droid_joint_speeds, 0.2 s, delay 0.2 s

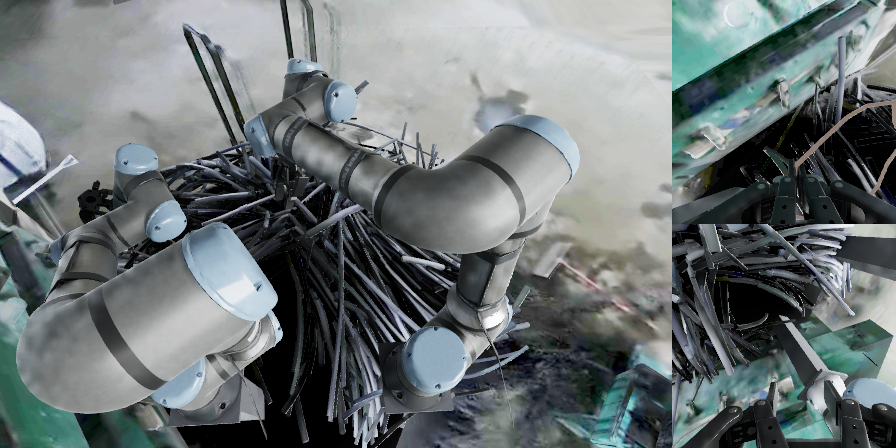R joints -52 -104 -94 -92 120 92, 391 52 423, -53 22 -82, -77 -54 35, 50. L joints -55 -79 -136 -48 117 -59, 313 450 351, -16 43 -89, 99 11 -12, 4. Camera -129 -45 1164, 52 -3 -86, -5 -100 1

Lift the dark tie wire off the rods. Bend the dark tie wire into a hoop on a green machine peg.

[0.00, 0.00, 0.00, 0.00, 0.00, 0.00, 0.43, 0.06, 0.01, -0.17, 0.40, 0.13, -0.01, 1.00]
